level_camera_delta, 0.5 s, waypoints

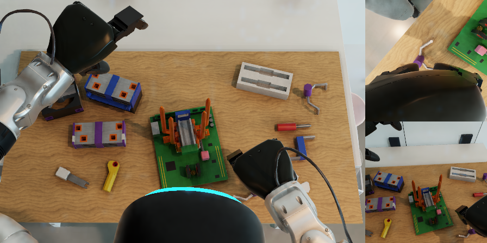R 119 788 215, -1 100 1, -69 -1 72, 20, tips -30 71 134, -28 98 126, -56 40 57. L -96 634 390, 43 82 38, 65 -57 51, 79, tips 11 38 133, 9 130 136, 43 42 57. Camera 859, -1 92 38, 100 1 0

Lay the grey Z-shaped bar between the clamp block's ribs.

R564517550500568500497t500500500i500501500 L500500500500500500504t500500500i500499500
